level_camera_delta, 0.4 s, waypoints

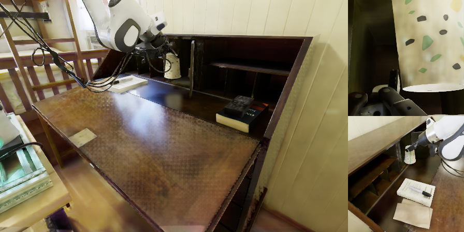R -7 123 874, 54 60 60, -73 -1 68, 65. Camera 283, 0 47 88, 100 1 0

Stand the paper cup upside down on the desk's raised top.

R477478453498516499501
